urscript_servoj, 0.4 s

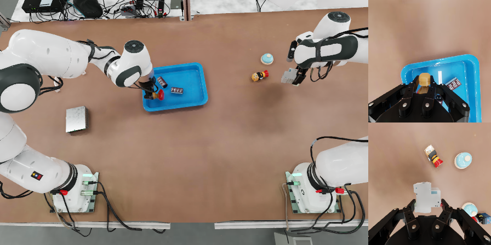R joints 5 2 -5 -143 0 145 -68, 467 -516 106, 0 0 -100, 94 -34 0, 77. L joints -26 19 -13 -130 9 147 -133, 418 193 59, 1 1 -100, 100 -6 0, 37. Camera -144 -28 1029, 38 5 -92, 0 -100 -6
servoj([0.0926, 0.0306, -0.0795, -2.5018, -0.0034, 2.5285, -1.1937]) # right
rq_move(31) # right
servoj([-0.4529, 0.3265, -0.2344, -2.2669, 0.1653, 2.5723, -2.3145]) # left
rq_move(149) # left

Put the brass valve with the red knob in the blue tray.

rq_move(148) # right
servoj([-0.4638, 0.4101, -0.2232, -2.2280, 0.1767, 2.6224, -2.3240]) # left
rq_move(254) # left
